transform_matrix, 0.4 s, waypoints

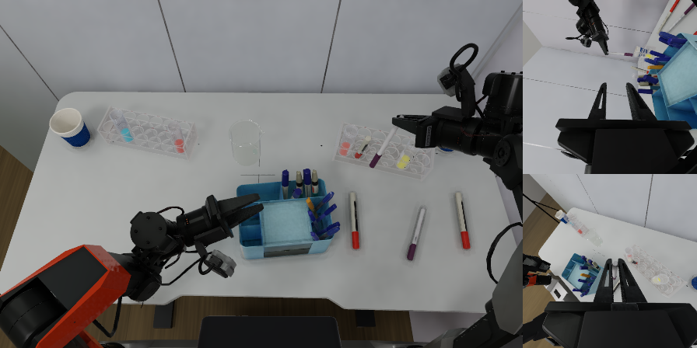R 404 -248 281, 59 63 -51, 56 -77 -31, 9. L 269 16 222, 35 -93 13, -6 -16 -98, 32. Camera 5 -5 853, 45 1 -89, 1 -100 -1
right matrix: 0.588 0.556 0.588 0.404 0.098 -0.771 0.630 -0.248 0.803 -0.312 -0.508 0.281; gripper: 0.009
left matrix: -0.936 -0.063 0.346 0.269 -0.332 -0.164 -0.929 0.016 0.116 -0.984 0.132 0.222; gripper: 0.032

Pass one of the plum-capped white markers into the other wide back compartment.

right matrix: 0.848 0.355 0.394 0.375 -0.057 -0.677 0.733 -0.188 0.527 -0.644 -0.554 0.277; gripper: 0.000
left matrix: -0.951 0.276 0.138 0.268 -0.156 -0.042 -0.987 -0.020 -0.267 -0.960 0.083 0.213
